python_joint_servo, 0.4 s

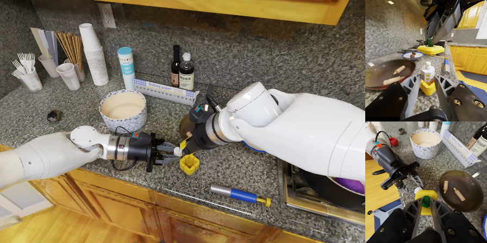R joints 44 -64 -38 -98 118 36 9, 489 48 154, 32 48 -82, 84 -54 1, 11. L joints -4 -30 34 -82 -85 -23 -51, 484 90 79, 21 -95 -22, -98 -22 0, 25. Camera 87 -15 668, 68 15 -72, 21 -98 0
right.servo_j([0.768, -1.114, -0.668, -1.710, 2.061, 0.626, 0.158])
right.gripper.move(0.011)
left.servo_j([-0.069, -0.518, 0.601, -1.435, -1.488, -0.399, -0.896])
left.gripper.move(0.025)

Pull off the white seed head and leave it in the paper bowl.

right.gripper.move(0.000)
left.servo_j([-0.239, -0.410, 0.605, -1.487, -1.472, -0.137, -0.867])
left.gripper.move(0.000)
